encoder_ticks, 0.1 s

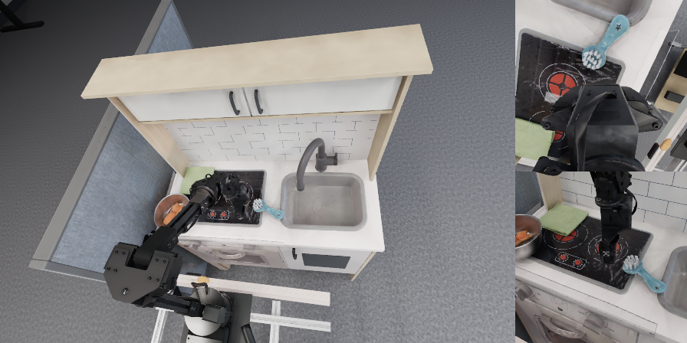R joints -4 3 33 -3 53 66, 267 -33 81, 2 -3 -100, -94 -35 -1, 52. Camera 9 -250 746, 47 24 -85, 14 -97 -19
2005,2087,2421,2009,2650,2799,52

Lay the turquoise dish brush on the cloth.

1938,2110,2386,2017,2665,2845,52
